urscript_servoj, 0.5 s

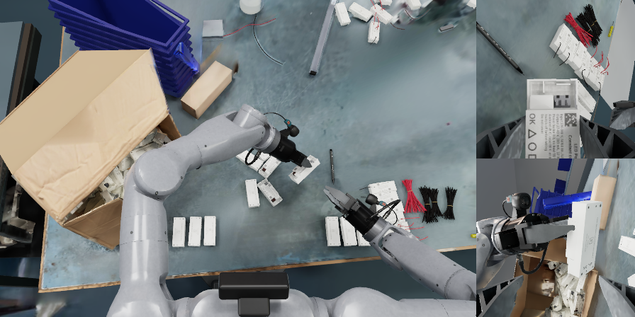R joints -11 1 -47 -105 134 2 55, 336 -241 215, 68 73 -5, 11 -17 -98, 60. L joints 1 -85 29 -59 -125 41 -26, 422 -184 192, -19 -73 -66, -62 -43 66, 37. Camera 50 34 1220, 36 -1 -93, 0 -100 1
servoj([-0.1975, 0.0154, -0.8226, -1.8385, 2.3349, 0.0407, 0.9640]) # right
rq_move(61) # right
servoj([0.0186, -1.4830, 0.5091, -1.0353, -2.1807, 0.7085, -0.4581]) # left
rq_move(133) # left

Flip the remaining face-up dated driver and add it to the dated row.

servoj([-0.3345, -0.2212, -0.8732, -1.7154, 2.5721, -0.0800, 1.3103]) # right
rq_move(57) # right
servoj([0.1200, -1.4403, 0.4622, -0.9646, -2.2250, 0.7235, -0.6591]) # left
rq_move(184) # left
